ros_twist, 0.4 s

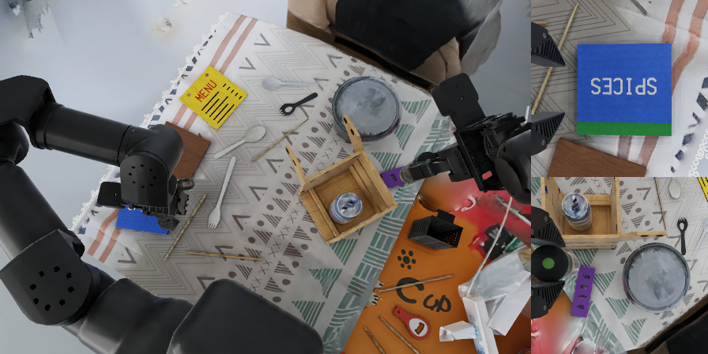R 485 -158 269, 8 15 -99, 82 -57 -2, 41. L 178 276 52, -1 0 -100, 93 36 -1, 55. Camera 164 18 1035, 19 11 -98, 49 -87 0

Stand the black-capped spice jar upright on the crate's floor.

right_twist: {linear: {x: -0.129, y: 0.206, z: 0.003}, angular: {x: 0.00, y: 0.00, z: 0.08}}
right_gripper: {position: 0.000}
left_twist: {linear: {x: 0.000, y: 0.000, z: 0.000}, angular: {x: 0.00, y: 0.00, z: 0.00}}
left_gripper: {position: 0.056}
